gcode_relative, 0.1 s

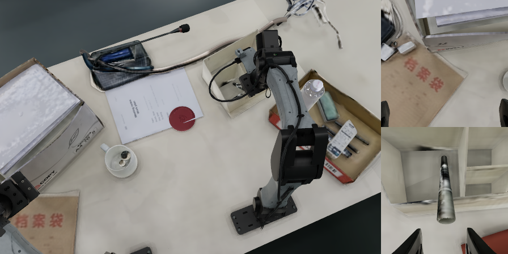R 364 -330 136, 25 2 -97, 15 -99 2, 40. L 242 365 307, 41 14 -90, 33 -94 1, 95. Camera 8 9 1082, 30 -11 -95, -36 -93 0

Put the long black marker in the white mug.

T1 G91 G1 X-0.3 Y-0.1 Z0.4 A-0.1 B-0.1 C0.2 S40.2
T2 G91 G1 X0.0 Y0.0 Z0.0 A0.0 B0.0 C0.0 S95.6
